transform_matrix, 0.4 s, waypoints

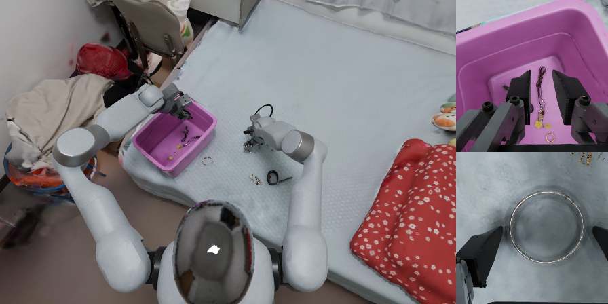R 622 -171 9, 16 6 -99, 39 -92 0, 85. L 665 146 236, 28 -41 -86, -84 -54 -2, 23. Camera -29 -13 1337, 42 -2 -91, 1 -100 2
right matrix: 0.906 0.393 0.157 0.622 0.388 -0.919 0.065 -0.171 0.170 0.002 -0.985 0.009; gripper: 0.085
left matrix: 0.455 -0.844 0.285 0.665 -0.735 -0.536 -0.414 0.146 0.502 -0.021 -0.864 0.236; gripper: 0.023

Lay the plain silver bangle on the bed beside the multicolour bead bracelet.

right matrix: 0.899 0.407 0.160 0.623 0.402 -0.913 0.066 -0.170 0.173 0.005 -0.985 0.009; gripper: 0.045
left matrix: 0.455 -0.843 0.286 0.665 -0.735 -0.537 -0.413 0.146 0.502 -0.022 -0.865 0.236; gripper: 0.024
